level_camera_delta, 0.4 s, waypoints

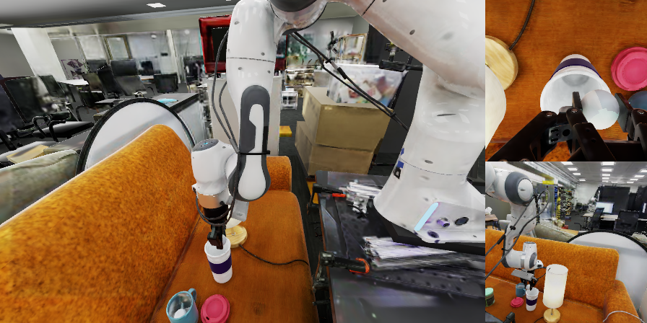R -91 524 446, 3 100 -3, -16 -2 -99, 38. Camera 718, -2 46 89, 100 4 0

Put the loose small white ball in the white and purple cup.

R486499515503495503499
